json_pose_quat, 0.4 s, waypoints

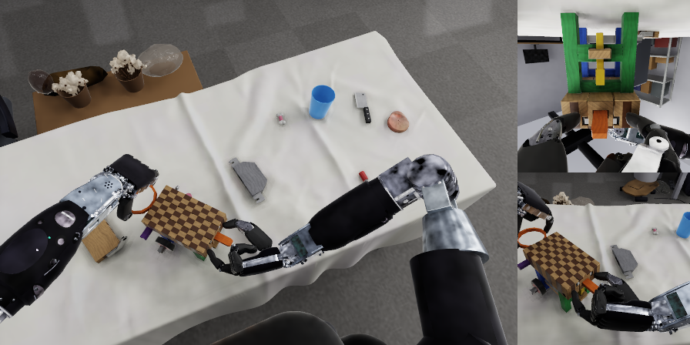R 318 -9 108, 76 65 0, -65 76 0, 52, tips 28 4 146, 17 77 143, 2 26 75, -14 30 76, -32 34 79. L 469 114 110, 13 12 -98, 65 -76 -1, 69, tips -16 1 142, -7 92 137, 6 33 70, 22 35 69, 39 39 70. Camera 125 -7 764, 41 -18 -89, -39 -92 1
{"right": {"position": [0.318, -0.009, 0.108], "rotation": [0.663, -0.245, 0.663, 0.248], "gripper": 0.052, "thumb": [0.028, 0.004, 0.146], "index": [0.017, 0.077, 0.143], "middle": [0.002, 0.026, 0.075], "ring": [-0.014, 0.030, 0.076], "little": [-0.032, 0.034, 0.079]}, "left": {"position": [0.469, 0.114, 0.110], "rotation": [0.034, -0.934, -0.345, -0.083], "gripper": 0.069, "thumb": [-0.016, 0.001, 0.142], "index": [-0.007, 0.092, 0.137], "middle": [0.006, 0.033, 0.070], "ring": [0.022, 0.035, 0.069], "little": [0.039, 0.039, 0.070]}}

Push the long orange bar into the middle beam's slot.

{"right": {"position": [0.318, -0.009, 0.107], "gripper": 0.058, "index": [0.017, 0.076, 0.143]}, "left": {"position": [0.463, 0.109, 0.110], "rotation": [0.034, -0.935, -0.344, -0.081], "gripper": 0.023}}
